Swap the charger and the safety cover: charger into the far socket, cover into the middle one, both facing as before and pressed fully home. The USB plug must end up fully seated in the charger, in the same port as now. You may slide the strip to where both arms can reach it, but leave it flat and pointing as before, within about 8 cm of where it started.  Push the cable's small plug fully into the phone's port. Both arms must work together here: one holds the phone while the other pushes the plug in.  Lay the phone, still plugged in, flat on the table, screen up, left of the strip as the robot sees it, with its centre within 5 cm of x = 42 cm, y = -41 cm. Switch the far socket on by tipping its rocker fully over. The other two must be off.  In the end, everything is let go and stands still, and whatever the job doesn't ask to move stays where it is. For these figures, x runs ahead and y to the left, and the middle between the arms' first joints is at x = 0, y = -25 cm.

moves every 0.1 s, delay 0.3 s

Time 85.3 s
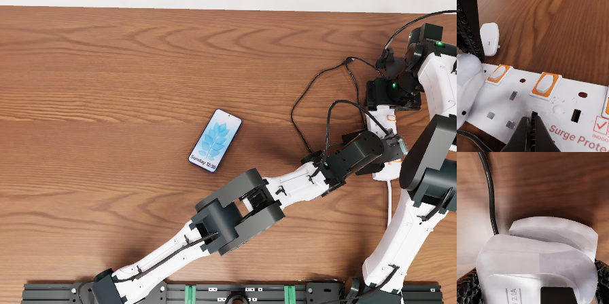C571 R600716354496600508600504498069 L599716333573544552538536415000

L485542499495498509500
L490528499497499506500
L492522499497499505500
L490508500498499503500
L490493500500500501500
L476488500
R500502501 L464483501
R500502502 L464481504
R500502502 L465472510500498498540
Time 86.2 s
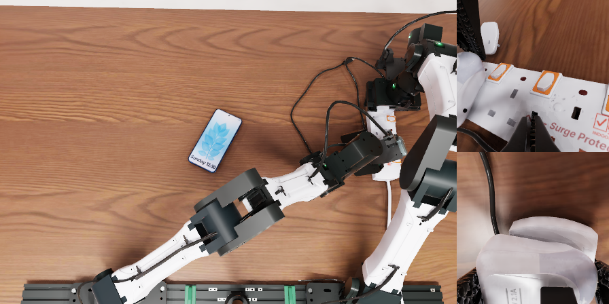C571 R600716353496600507600504498069 L598716332573545551538536415000

R500502502 L470448514502497493540
R500502502 L477450513502497493523
R500502502 L482452515499492492500
R500501502 L484450517496487490500
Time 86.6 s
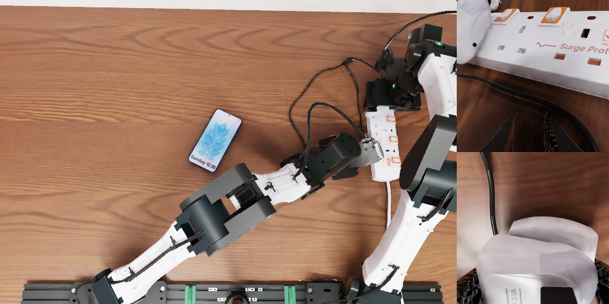C571 R600716353496600507600504498069 L584721331569553550536535414028

R501501504 L481448523494482489500
R501500507 L478446529494478488500
R502500510 L476445533494476487500
R502500514 L476443535494475487500
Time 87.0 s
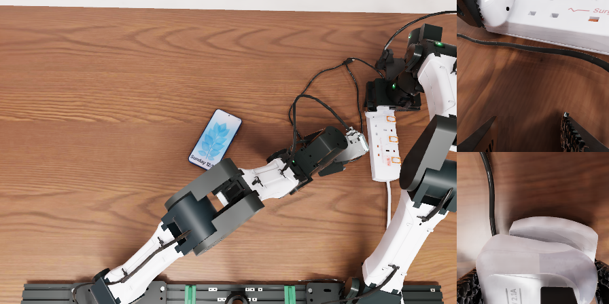C571 R600716353496600507600504498069 L574721333562559551543529415040

R502500517 L477441535495475486500
R503500520 L480437537496475485500
R502500518 L491436532501481485500
R503500520504500500490 L493434533502481485500
